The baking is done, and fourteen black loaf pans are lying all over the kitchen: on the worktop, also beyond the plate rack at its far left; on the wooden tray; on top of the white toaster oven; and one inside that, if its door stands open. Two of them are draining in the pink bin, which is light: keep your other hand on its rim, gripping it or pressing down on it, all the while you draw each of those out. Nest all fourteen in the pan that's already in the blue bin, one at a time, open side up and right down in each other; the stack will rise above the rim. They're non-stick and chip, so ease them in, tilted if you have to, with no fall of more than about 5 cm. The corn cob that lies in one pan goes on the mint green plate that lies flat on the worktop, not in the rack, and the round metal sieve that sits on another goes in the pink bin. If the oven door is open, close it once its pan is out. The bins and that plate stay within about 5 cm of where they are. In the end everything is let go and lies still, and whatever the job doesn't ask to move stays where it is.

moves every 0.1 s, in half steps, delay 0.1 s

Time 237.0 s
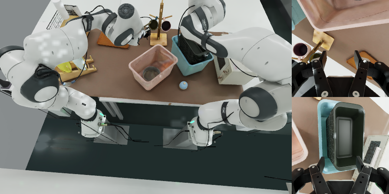C565 R574654429525592530588466533070e601596297 L493668431518587546414536464060e400596316

R498518460493496507500
R498518462493498507500
R501514468494498505500
R502506478
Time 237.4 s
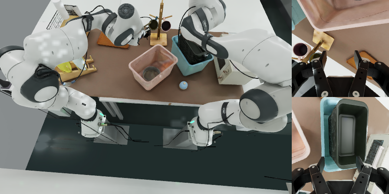C565 R573655426523593528588468535070e602596296 L493668431518587546414536464060e400596316

R503502488
hold
hold
R501500506
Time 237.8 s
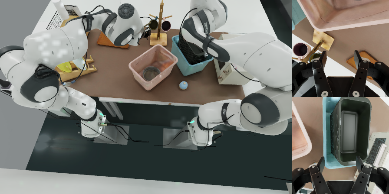C565 R574656423522594528588469536070e602597293 L493668431518587546414536464060e400596316

R501500508
R501500508
R499500506
R499500506
R497500506
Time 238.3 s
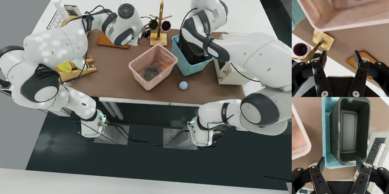C565 R574656423522594528588469535070e602597293 L493668431518587546414536464060e400596316

R497500506
R497500506
R497500506
R497500506
R497498506
R496498504
R498498504
hold
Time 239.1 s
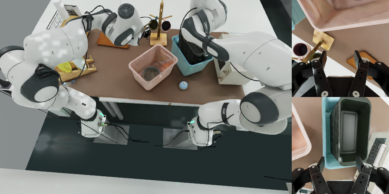C565 R574656424522594527588469536070e602597294 L493668431518587546414536464060e400596316

hold
hold
hold
hold
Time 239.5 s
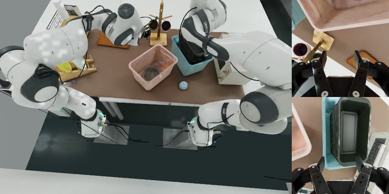C565 R574656424522594527588469536070e602597294 L493668431518587546414536464060e400596316

hold
hold
hold
hold
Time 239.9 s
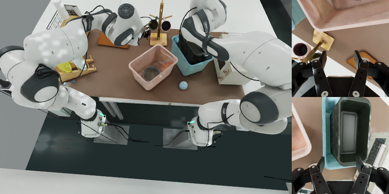C565 R574656424522594527588469536070e602597294 L493668431518587546414536464060e400596316

hold
hold
hold
hold
